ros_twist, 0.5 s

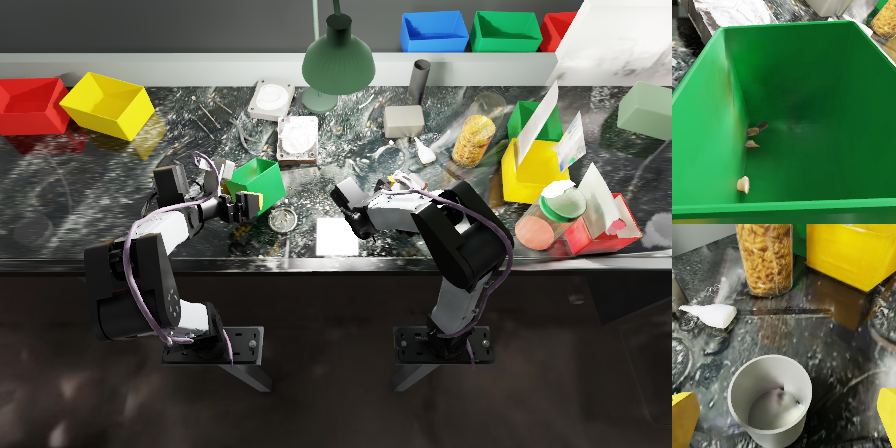R 323 -200 90, 61 -71 -35, -76 -65 -2, 94. L 321 190 107, 59 -66 -46, -51 -75 41, 80. Camera -181 -16 890, 48 0 -88, 0 -100 0

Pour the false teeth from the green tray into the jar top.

right_twist: {linear: {x: -0.010, y: -0.009, z: 0.018}, angular: {x: -0.01, y: 0.00, z: -0.01}}
right_gripper: {position: 0.094}
left_twist: {linear: {x: -0.071, y: -0.072, z: 0.028}, angular: {x: -0.17, y: 0.54, z: 0.27}}
left_gripper: {position: 0.039}
